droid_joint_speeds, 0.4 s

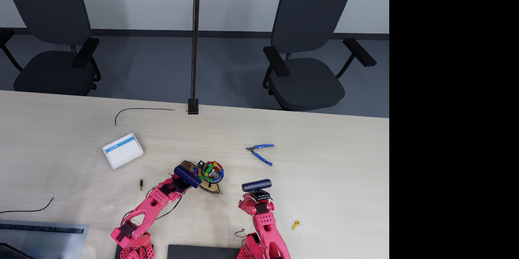R joints -15 -54 50 66 138, 154 -149 90, 45 10 -89, 78 -52 34, 15. L joints 36 -18 31 24 86, 231 31 126, 66 -45 -60, -62 -78 -10, 7. Camera -105 24 878, 57 0 -82, 4 -100 3

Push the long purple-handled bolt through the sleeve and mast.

[0.00, 0.00, 0.00, 0.00, 0.00, 0.87, 0.00, 0.15, -0.15, -0.01, 0.00, 1.00]
